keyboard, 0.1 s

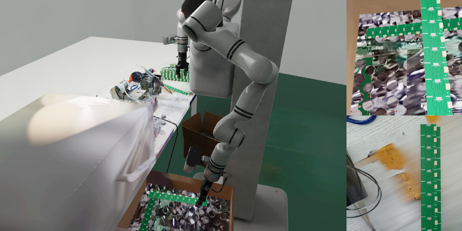R 50 604 1543, 0 100 0, 68 0 74, 49. L 95 791 773, -25 96 12, 24 -5 97, 30. Camera 721, 0 49 87, 100 0 0

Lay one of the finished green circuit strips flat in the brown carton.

L> x30
